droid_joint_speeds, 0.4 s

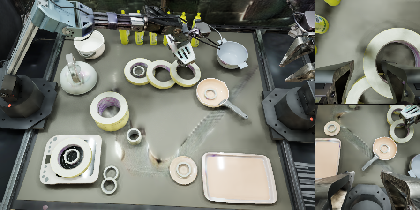R joints 2 -62 40 -2 82 1, -3 -323 267, -2 51 -86, 100 4 0, 42. L joints 17 41 -26 11 61 -14, 208 -71 45, 22 -18 -96, -86 -50 -10, 43. Camera -368 2 730, 48 0 -88, 4 -100 2

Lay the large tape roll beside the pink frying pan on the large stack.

[0.00, 0.00, 0.00, 0.00, 0.00, 0.00, 0.21, 0.00, -0.01, -0.01, 0.01, -0.02, -0.01, 0.20]
